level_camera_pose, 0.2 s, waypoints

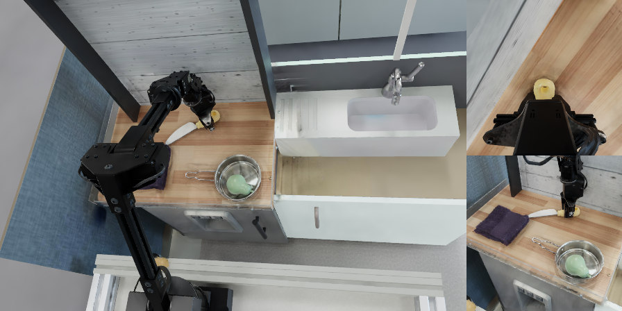R -219 708 415, 0 100 1, 48 1 -88, 23. Camera 703, -20 89 41, 98 22 0
R445677354500600501548501412023

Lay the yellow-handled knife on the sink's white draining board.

R445671353500600500548500412016
